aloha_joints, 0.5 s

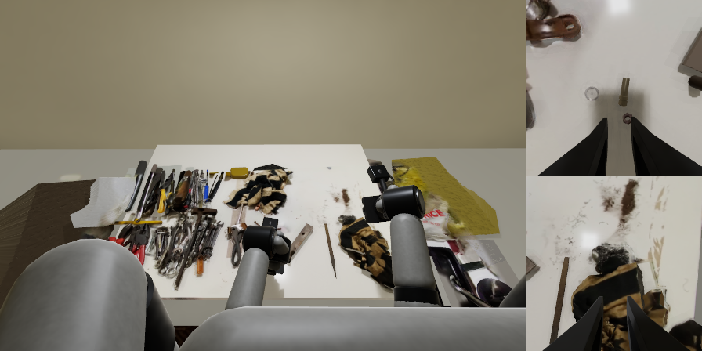R joints 17 1 3 -124 -42 70 -45, 511 -233 141, 53 8 -84, 14 -99 0, 18. L joints 23 -2 -18 -108 -3 75 12, 402 58 28, 25 -2 -97, -15 -99 -2, 19. Torso joints 327. Base. Camera 64 61 738, 70 1 -71, 1 -100 0
[0.408, -0.043, -0.314, -1.884, -0.061, 1.308, 0.215, 0.21, 0.302, 0.010, 0.051, -2.169, -0.729, 1.218, -0.781, 0.21, 0.327, 0.000, 0.000, 0.000]

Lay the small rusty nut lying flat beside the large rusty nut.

[0.401, -0.050, -0.314, -1.848, -0.057, 1.292, 0.216, 0.22, 0.302, 0.010, 0.051, -2.169, -0.729, 1.218, -0.781, 0.22, 0.327, 0.000, 0.000, 0.000]
